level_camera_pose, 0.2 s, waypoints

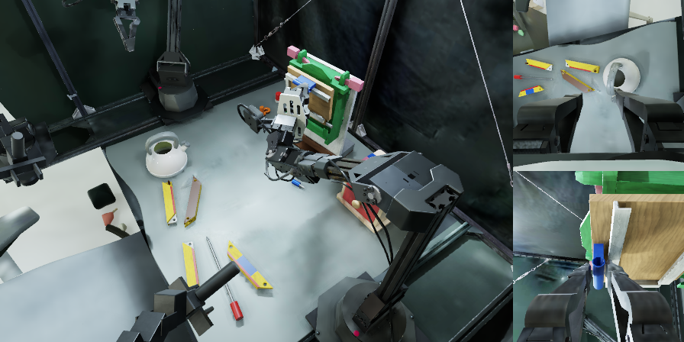R 115 497 688, 30 -12 95, 10 99 9, 12. L -318 431 778, -8 88 -47, -40 40 83, 34. Camera 794, -1 76 65, 100 1 0
R529624422530488595510599509012 L421608444492588453460540583034

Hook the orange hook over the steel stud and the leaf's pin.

R528626423529488595512599509000 L420608444491588454460540583034
